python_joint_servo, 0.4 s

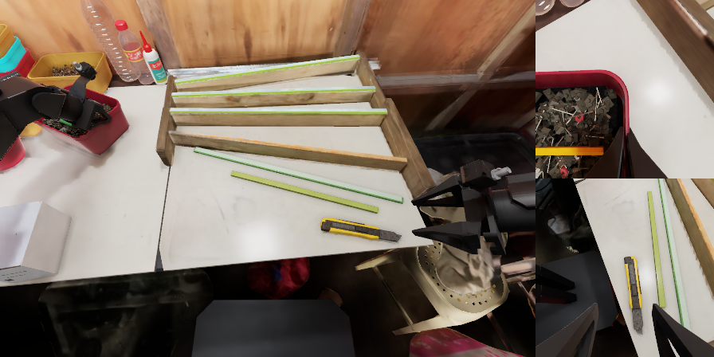R joints -10 77 38 -120 -54 33 25, 368 -228 169, 20 68 -70, 96 -29 -1, 53. L joints 43 -45 -34 48 44 -34 -44, 680 447 81, 52 -18 -84, -43 -90 -7, 3. Torso joints 41. Base. Camera 219 25 535, 52 0 -85, 0 -100 0
right.servo_j([-0.167, 1.347, 0.659, -2.094, -0.941, 0.569, 0.443])
right.gripper.move(0.053)
left.servo_j([0.753, -0.778, -0.591, 0.833, 0.772, -0.602, -0.776])
left.gripper.move(0.003)
torso.move(0.041)
base.move(0.000, 0.000, 0.000)

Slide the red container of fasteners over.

right.gripper.move(0.054)
left.servo_j([0.686, -0.846, -0.601, 0.943, 0.788, -0.723, -0.736])
left.gripper.move(0.000)
